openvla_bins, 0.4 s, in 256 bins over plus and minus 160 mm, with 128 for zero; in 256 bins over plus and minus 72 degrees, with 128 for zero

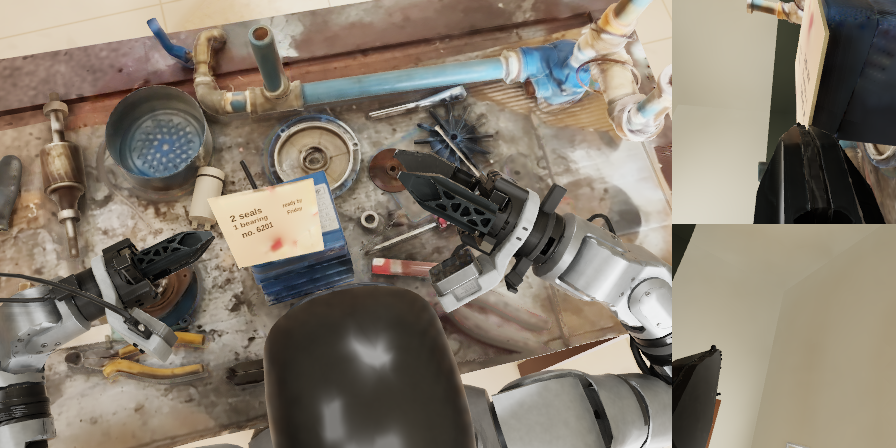R 60 -45 541, -89 -45 -8, -5 28 -96, 79. L -133 16 661, 88 -44 18, 4 43 90, 0. Camera 768, 0 -34 -94

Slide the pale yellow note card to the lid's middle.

128 128 128 128 128 128 255 128 125 129 90 147 120 0
